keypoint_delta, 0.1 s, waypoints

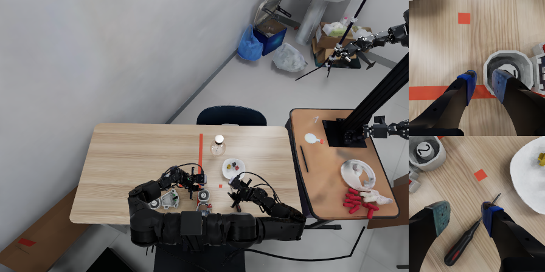R 139 1191 364, -51 77 38, 60 0 80, 32. L 0 1234 394, 65 76 -3, -4 0 -100, 17. Camera 1291, 0 87 49, 100 -1 0

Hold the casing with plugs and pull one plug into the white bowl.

R500500500497500496502500503 L501500499500501504500501495
